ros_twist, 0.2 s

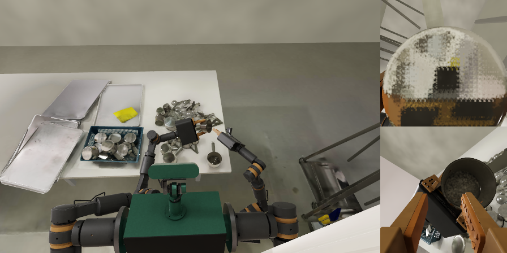R 474 -204 307, 77 62 -14, 30 -55 -78, 24. L 540 -152 256, 16 -96 21, 42 26 87, 66. Camera -163 -27 1265, 57 -4 -82, -4 -100 2

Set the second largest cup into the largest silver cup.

right_twist: {linear: {x: 0.004, y: 0.005, z: 0.002}, angular: {x: -0.01, y: 0.00, z: 0.01}}
right_gripper: {position: 0.023}
left_twist: {linear: {x: 0.000, y: 0.000, z: 0.000}, angular: {x: 0.00, y: 0.00, z: 0.00}}
left_gripper: {position: 0.055}
